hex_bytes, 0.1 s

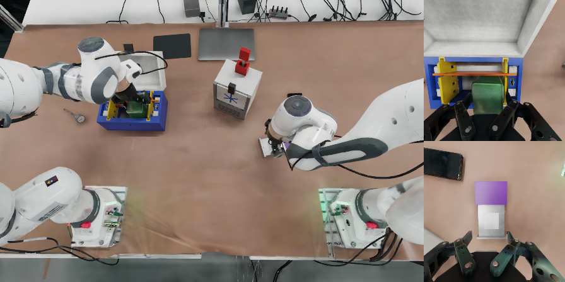R 229 872 274, 0 100 0, 20 0 -98, 85. L -339 802 422, 0 100 -2, 100 0 1, 82. Camera 933, -2 95 31, 100 2 0

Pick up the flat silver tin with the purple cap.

800800800800800800016800800800800800800073
